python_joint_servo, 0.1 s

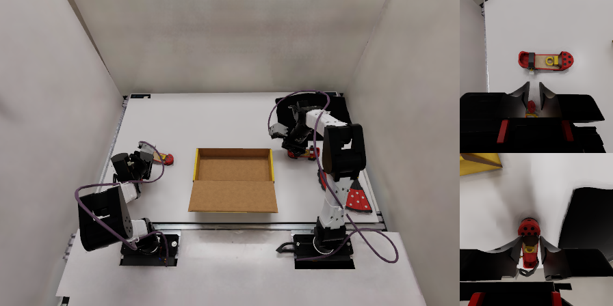R joints 6 117 84 -51 -10 -73, 394 -267 35, 9 18 -98, 98 -19 6, 35. L joints 19 74 17 26 17 29, 314 374 58, 87 -2 -49, -18 -94 -28, 24. Camera -209 2 946, 54 2 -84, 1 -100 -2
right.servo_j([0.108, 2.047, 1.466, -0.886, -0.176, -1.271])
right.gripper.move(0.035)
left.servo_j([0.337, 1.291, 0.290, 0.447, 0.302, 0.507])
left.gripper.move(0.024)

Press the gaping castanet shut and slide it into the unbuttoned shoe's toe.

right.servo_j([0.018, 2.016, 1.389, -0.809, -0.448, -1.364])
right.gripper.move(0.032)
